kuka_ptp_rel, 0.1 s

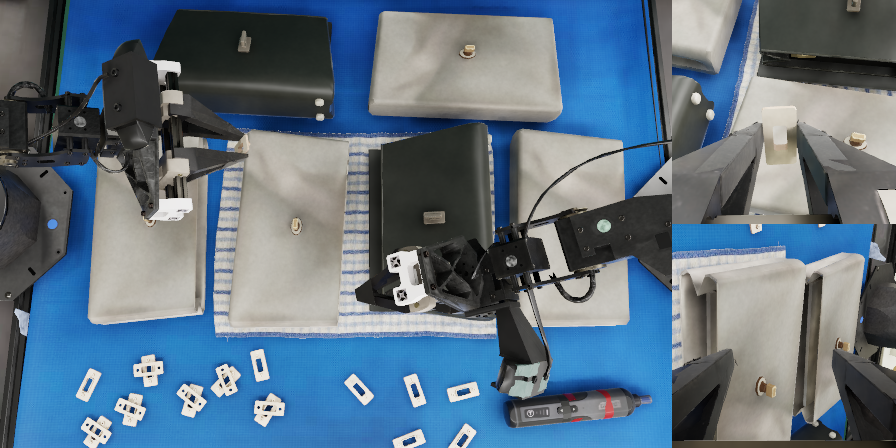R joints 14 -4 39 1 2 -86, -103 -31 158, -19 78 -60, -5 60 80, 52. L joints 8 -29 59 -1 1 1, 51 124 188, 13 -85 -51, -99 -14 -1, 17. Camera -159 12 778, 21 1 -98, 1 -100 -1

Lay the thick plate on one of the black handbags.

R: PTP_REL {A1 2.17, A2 2.00, A3 -3.74, A4 -0.40, A5 7.31, A6 1.30}
R: GRIP(53.1)
L: PTP_REL {A1 2.04, A2 0.35, A3 -2.46, A4 0.64, A5 7.27, A6 -0.58}
L: GRIP(1.0)
